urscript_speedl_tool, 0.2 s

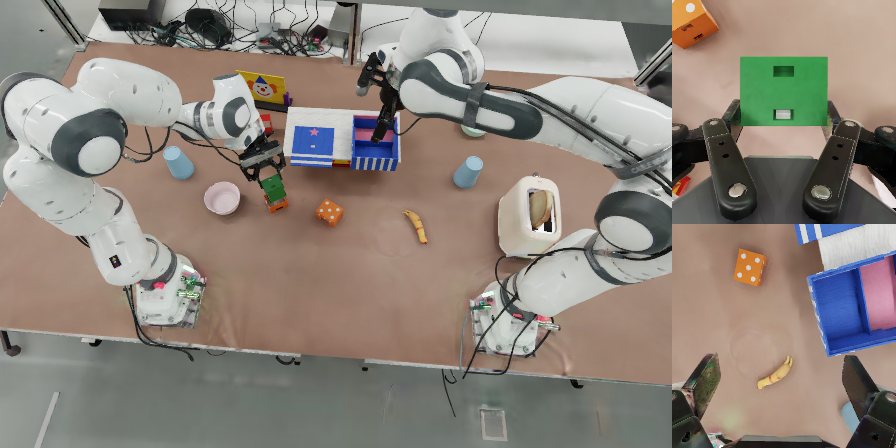R 128 803 625, -19 98 -1, 31 7 95, 85. L -193 1060 614, 23 90 -37, -89 4 -45, 60. Camera 1190, 2 92 40, 100 -2 0

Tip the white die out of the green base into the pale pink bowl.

speedl(in_tool([0.019, -0.002, 0.013, -0.04, -0.23, -0.28]), a=5) # right
rq_move(1) # right
speedl(in_tool([0.065, -0.074, -0.082, 0.16, 0.02, -0.21]), a=5) # left
rq_move(195) # left
